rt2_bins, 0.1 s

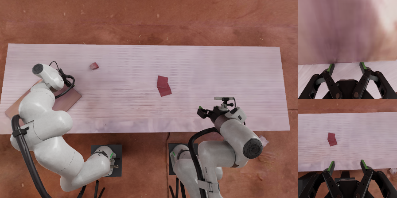R 344 -362 381, 46 -1 -89, 1 -100 2, 91. L 583 602 -1, 1 -2 -100, 68 74 0, 91. Camera 295 3 1132, 13 -5 -99, -1 -100 5

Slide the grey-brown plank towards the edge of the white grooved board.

0 128 128 128 128 128 128 0 119 130 128 128 128 124 0
